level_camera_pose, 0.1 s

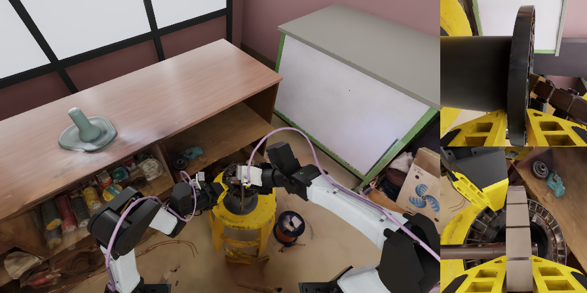R 75 674 386, -61 71 36, 6 -41 91, 12. L -5 746 389, 85 19 49, 15 -98 11, 15. Camera 905, -2 78 62, 100 3 0
R519669347439571536506459591012 L499687347585519549515402511015

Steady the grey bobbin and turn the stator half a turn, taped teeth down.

R517660349450574545508452587000 L499687347585519549515402511000
